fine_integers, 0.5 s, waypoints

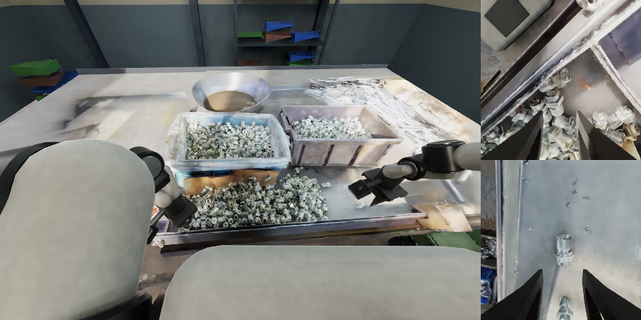R 387 -362 48, 0 -1 -100, 96 29 -1, 35. L 316 225 47, 7 -5 -100, 62 78 0, 29. Base. Camera 62 58 565, 70 0 -72, 0 -100 0
38675,-36241,4770,18730,25184,-188,3459,31605,22525,4697,10049,28928,-421,2912,0,0,0

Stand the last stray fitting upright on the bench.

38731,-36009,1800,18420,25449,-73,3618,31624,22530,4702,10052,28917,-396,3020,-2,3,1
